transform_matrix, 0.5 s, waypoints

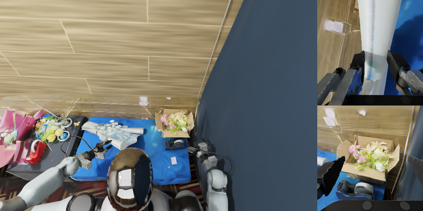R 422 -328 303, 94 26 -24, 27 -96 1, 92. L 420 225 220, 69 -64 -35, -51 -8 -86, 32. Camera -80 -64 1286, 62 -3 -79, 0 -100 3
right matrix: 0.225 0.268 0.937 0.422 0.071 -0.963 0.259 -0.328 0.972 0.009 -0.236 0.303; gripper: 0.092
left matrix: -0.516 -0.513 0.686 0.420 -0.768 -0.077 -0.635 0.225 0.379 -0.855 -0.354 0.220; gripper: 0.032

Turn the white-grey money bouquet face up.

left matrix: -0.563 -0.386 0.731 0.403 -0.748 -0.138 -0.649 0.228 0.352 -0.912 -0.211 0.173; gripper: 0.026
